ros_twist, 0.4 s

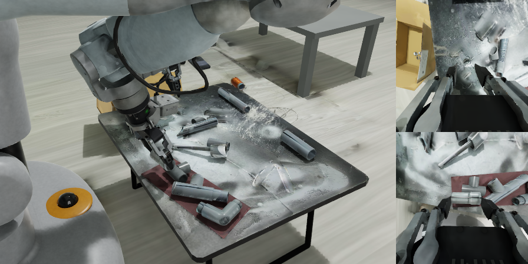R 316 -27 311, 32 7 -94, 14 -99 -2, 61. L 482 219 330, 20 1 -98, -7 -100 -2, 40. Camera 28 -651 823, 44 72 -54, 85 -52 0

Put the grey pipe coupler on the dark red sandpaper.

right_twist: {linear: {x: -0.029, y: -0.006, z: -0.061}, angular: {x: -0.05, y: 0.03, z: -0.14}}
right_gripper: {position: 0.042}
left_twist: {linear: {x: -0.026, y: -0.137, z: 0.002}, angular: {x: -0.04, y: -0.09, z: 0.05}}
left_gripper: {position: 0.041}
